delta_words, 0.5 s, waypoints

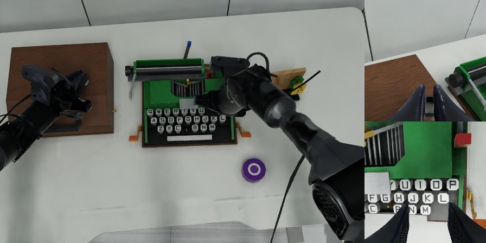R 87 838 364, -15 97 21, 99 15 0, 35. L -228 791 420, 44 36 82, 90 -14 -42, 7. Camera 946, 0 93 37, 100 0 0

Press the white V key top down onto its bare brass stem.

R left 54 up 123 near 21 cw 5 tipleft 38 open 1 L right 55 up 53 near 23 tipnear 11 ccw 5 tipright 37 close 7
